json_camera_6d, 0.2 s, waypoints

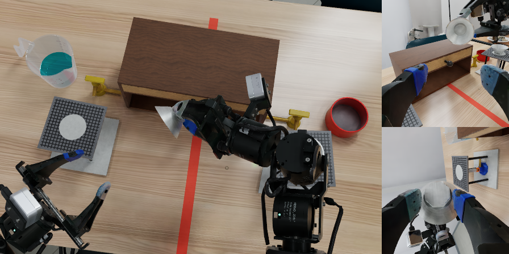R -14 -20 710, -81 -33 48, 31 45 84, 34. L -151 65 701, 75 -66 10, 66 72 -20, 60. Camera 899, 0 -31 -95
{"right": {"position": [-0.014, -0.020, 0.710], "rotation": [0.488, -0.833, 0.262, 0.315, 0.448, 0.837], "gripper": 0.034}, "left": {"position": [-0.151, 0.065, 0.701], "rotation": [-0.054, -0.215, -0.975, 0.661, 0.724, -0.196], "gripper": 0.060}}

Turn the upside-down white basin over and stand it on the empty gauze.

{"right": {"position": [-0.013, -0.021, 0.713], "rotation": [0.483, -0.828, 0.286, 0.294, 0.461, 0.837], "gripper": 0.000}, "left": {"position": [-0.130, 0.055, 0.707], "rotation": [-0.252, -0.333, -0.909, 0.613, 0.672, -0.416], "gripper": 0.067}}
